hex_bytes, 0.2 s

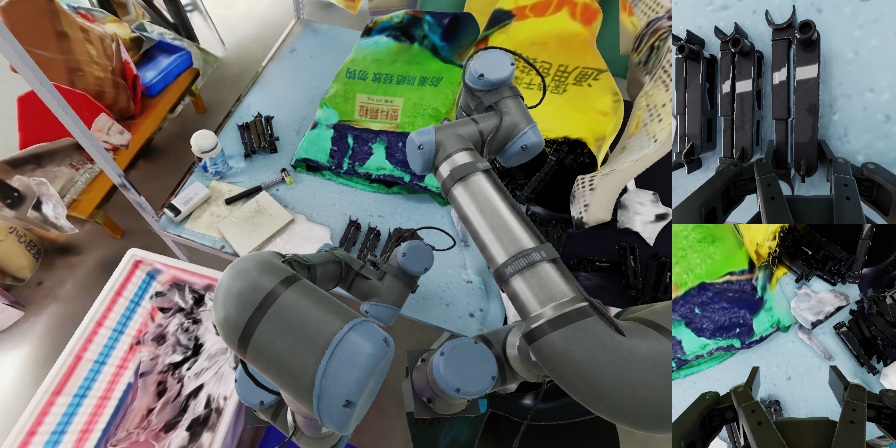R 302 702 611, 15 97 22, 78 3 -63, 71. L 119 989 428, -12 94 32, 90 24 -37, 45. Camera 1013, -2 86 51, 100 2 0

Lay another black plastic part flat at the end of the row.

8008008008008008003228007FF800800800800506
